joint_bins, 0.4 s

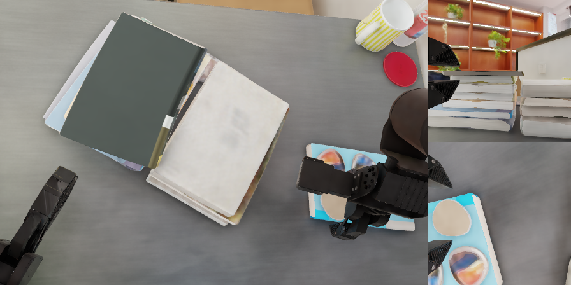R joints -73 -49 105 -124 -117 76 -58, 215 -223 42, 0 -19 -98, 94 -33 6, 73. L joints 53 34 9 -107 -73 -19 42, 257 258 113, 88 -47 0, 0 0 -100, 21. Camera 144 196 733, 26 -25 -94, -6 -97 24

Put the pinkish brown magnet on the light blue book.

123 127 127 125 118 130 123 177 128 128 128 128 128 128 128 51
